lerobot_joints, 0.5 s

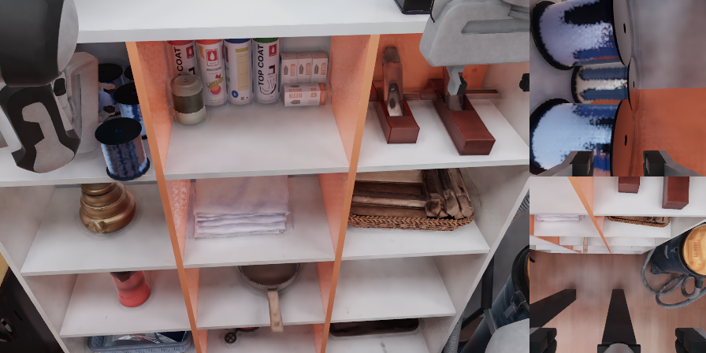R joints 0 -43 1 -145 0 103 46, 327 -300 619, 1 -1 -100, 1 -100 1, 78. L joints -29 31 38 -120 -124 114 94, 669 287 403, 71 -64 -28, 20 -19 96, 34. Camera -141 10 907, 74 -4 -67, -6 -100 -1
{"right_j1.pos": 0.4, "right_j2.pos": -43.1, "right_j3.pos": 0.8, "right_j4.pos": -145.4, "right_j5.pos": 0.3, "right_j6.pos": 103.0, "right_j7.pos": 45.5, "right_grip.pos": 100, "left_j1.pos": -28.5, "left_j2.pos": 30.7, "left_j3.pos": 38.3, "left_j4.pos": -119.6, "left_j5.pos": -123.5, "left_j6.pos": 113.8, "left_j7.pos": 94.4, "left_grip.pos": 43}

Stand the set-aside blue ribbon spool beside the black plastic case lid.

{"right_j1.pos": 0.4, "right_j2.pos": -43.1, "right_j3.pos": 0.8, "right_j4.pos": -145.4, "right_j5.pos": 0.3, "right_j6.pos": 103.0, "right_j7.pos": 45.5, "right_grip.pos": 100, "left_j1.pos": -27.9, "left_j2.pos": 19.8, "left_j3.pos": 41.5, "left_j4.pos": -133.8, "left_j5.pos": -118.5, "left_j6.pos": 111.3, "left_j7.pos": 100.3, "left_grip.pos": 43}
